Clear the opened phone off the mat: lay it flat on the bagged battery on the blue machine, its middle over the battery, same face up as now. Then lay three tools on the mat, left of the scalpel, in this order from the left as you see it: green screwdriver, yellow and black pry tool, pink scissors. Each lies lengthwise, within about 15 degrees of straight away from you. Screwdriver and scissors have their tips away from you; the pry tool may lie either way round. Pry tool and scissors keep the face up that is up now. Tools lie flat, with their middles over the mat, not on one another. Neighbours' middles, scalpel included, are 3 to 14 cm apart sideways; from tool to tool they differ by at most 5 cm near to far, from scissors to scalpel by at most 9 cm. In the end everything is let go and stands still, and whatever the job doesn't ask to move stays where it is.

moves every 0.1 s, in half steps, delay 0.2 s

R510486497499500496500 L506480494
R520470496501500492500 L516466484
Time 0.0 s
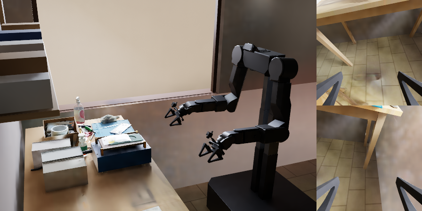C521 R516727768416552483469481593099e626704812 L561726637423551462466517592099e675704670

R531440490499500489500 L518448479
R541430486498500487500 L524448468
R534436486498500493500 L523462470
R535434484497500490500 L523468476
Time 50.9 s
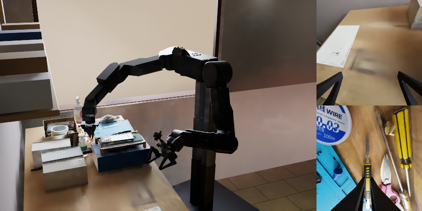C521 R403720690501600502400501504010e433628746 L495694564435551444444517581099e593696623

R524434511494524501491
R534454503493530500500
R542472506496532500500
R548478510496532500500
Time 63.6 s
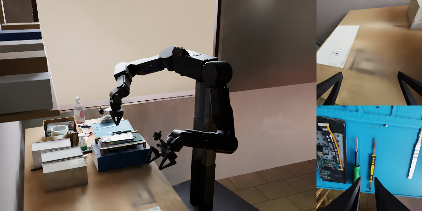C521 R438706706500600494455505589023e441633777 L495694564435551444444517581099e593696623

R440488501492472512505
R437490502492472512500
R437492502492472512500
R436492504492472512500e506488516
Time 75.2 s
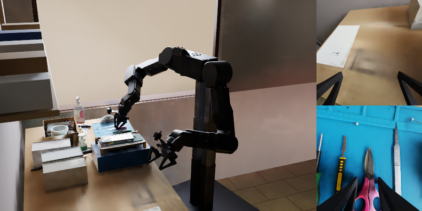C521 R436719721463591482457500590035e455644795 L495694564435551444444517581099e593696623

R498430492
R493402486
R488388482497500505522
R493392478498504503522
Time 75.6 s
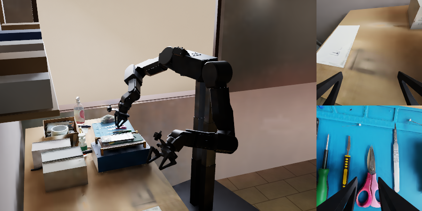C521 R436711720464592483458500591035e453642794 L495694564435551444444517581099e593696623

R495404471497502505525
R498420470497500505514
R503456481498498503507e490490489
R505478484496494502500e498502496
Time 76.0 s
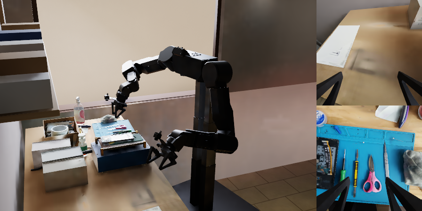C521 R434694718463592486463499593069e450635792 L495694564435551444444517581099e593696623

R512496496
R507496500
R506494499
R504494500
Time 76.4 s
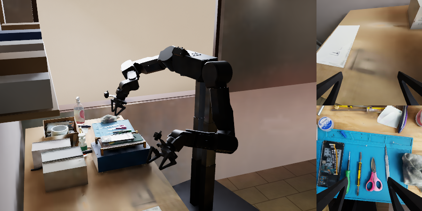C521 R434692716461591484461499592069e449635791 L495694564435551444444517581099e593696623

R504494500
R502496501
hold
hold
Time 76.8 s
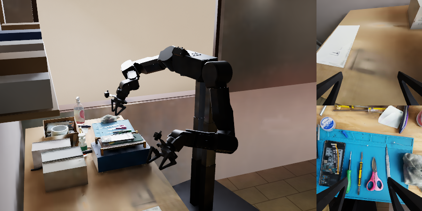C521 R434692715462591483460500592069e449635791 L495694564435551444444517581099e593696623

hold
hold
hold
hold
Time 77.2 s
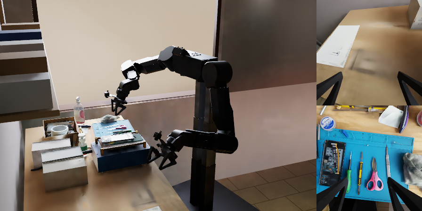C521 R434692715462591483460500592069e449635791 L495694564435551444444517581099e593696623

hold
hold
hold
hold
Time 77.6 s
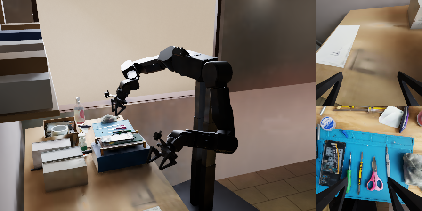C521 R434692715462591483460500592069e449635791 L495694564435551444444517581099e593696623

hold
hold
hold
hold
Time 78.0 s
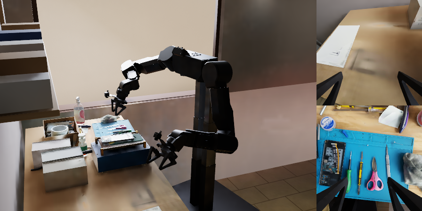C521 R434692715462591483460500592069e449635791 L495694564435551444444517581099e593696623

done
